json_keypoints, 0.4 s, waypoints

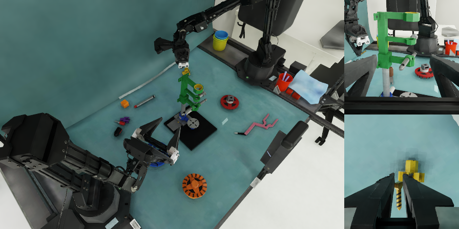R 249 -175 83, 4 -7 -100, 78 -62 7, 8. L -29 174 218, 24 -96 17, -97 -24 0, 62. Camera -332 450 824, 43 -42 -80, -69 -72 0
{"right": {"points": [244.5, -166.2, 202.8, 238.2, -166.1, 82.2, 259.7, -183.2, 84.2]}, "left": {"points": [-57.9, 289.2, 197.7, -69.3, 164.5, 217.9, 10.4, 184.3, 218.3]}}

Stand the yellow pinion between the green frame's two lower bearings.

{"right": {"points": [190.9, -165.2, 183.6, 198.8, -129.1, 69.0, 215.9, -139.5, 68.6]}, "left": {"points": [-57.8, 289.2, 197.6, -69.6, 164.4, 217.8, 10.9, 184.5, 218.4]}}
